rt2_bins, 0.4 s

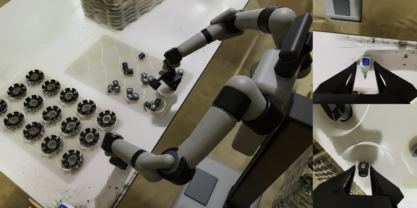R 400 -136 22, -16 -5 -99, 90 -42 -12, 39. L 388 319 16, -1 1 -100, -9 100 1, 45. Camera 42 666 1110, 28 -50 -82, -87 -49 0

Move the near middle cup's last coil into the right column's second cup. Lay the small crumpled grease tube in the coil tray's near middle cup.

0 129 128 129 128 127 128 255 128 128 128 128 128 128 255
